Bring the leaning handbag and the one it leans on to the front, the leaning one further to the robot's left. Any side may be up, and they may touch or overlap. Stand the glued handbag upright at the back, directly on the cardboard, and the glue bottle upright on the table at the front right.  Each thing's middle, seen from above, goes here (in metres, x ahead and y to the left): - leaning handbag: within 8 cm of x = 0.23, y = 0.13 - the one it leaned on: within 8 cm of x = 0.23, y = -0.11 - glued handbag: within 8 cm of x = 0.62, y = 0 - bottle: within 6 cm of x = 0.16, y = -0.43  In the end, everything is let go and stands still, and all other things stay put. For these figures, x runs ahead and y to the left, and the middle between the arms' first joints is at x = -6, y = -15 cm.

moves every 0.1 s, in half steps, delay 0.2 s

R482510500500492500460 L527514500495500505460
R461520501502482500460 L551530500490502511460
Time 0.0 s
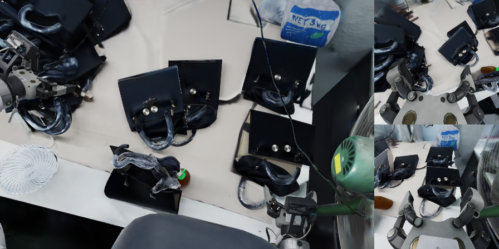C571 R570710277511528595599502488121e546687139 L415676348551558564579498439121e379677239

R463522500500484500468 L553526498493504512460e481474508
R465524498500484500487 L551526498493504512460e476466512
R455524500502480500500 L557534497491504514461
R451530499500478500500 L565538497489504515475
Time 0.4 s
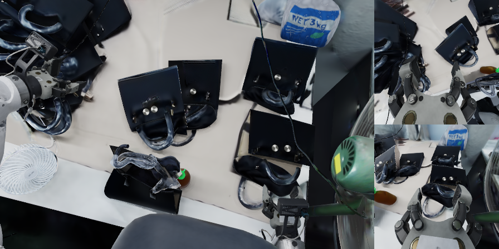C571 R564713277502526596600502497079e548687139 L423681348547564560579499439070e378675242

R469518499500486500500 L542520496494504510490
R473516500501486498500 L541518499496504509500e491474523
R459520501502480500500 L551528500493502512500e496470536
R453526503500478500500 L565536497490506517500
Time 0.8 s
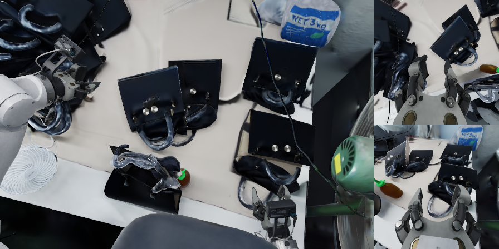C571 R557717277490526596600502510077e552687139 L434687348543571555578501438039e377672247

R474514502500488500500 L541520499494504510500
R474514502502488500500 L543516500496504507500
R461518501502480500500 L551528500493502514500e522492542
R455524502502478500500 L569536498491506514500e531492552
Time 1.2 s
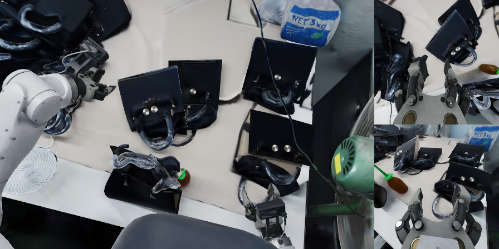C571 R549721277479525594598502521077e555688140 L443692348537578551577505436038e379668254

R476514503502488500500 L539520499496504509500
R476514502500486500500 L541520501496502509500
R466516502502480500500 L553528500493502514500
R460520503502478500500 L573534495491506514500e547494553
